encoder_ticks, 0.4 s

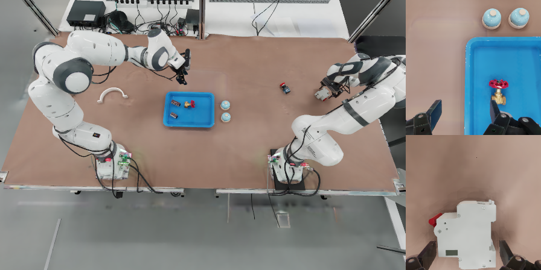R joints -58 34 21 -116 -21 146 -144, 486 -871 15, 1 0 -100, 83 55 1, 83. L joints -15 10 -28 -125 -18 147 63, 437 99 192, 1 -34 -94, -100 -1 -1, 65. Camera -313 -11 1170, 37 0 -93, 2 -100 1
1388,2436,2289,732,1808,3704,407,83,1881,2166,1734,631,1844,3723,2769,65

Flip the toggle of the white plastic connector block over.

1388,2435,2289,732,1807,3702,408,25,1881,2166,1734,631,1844,3723,2769,65
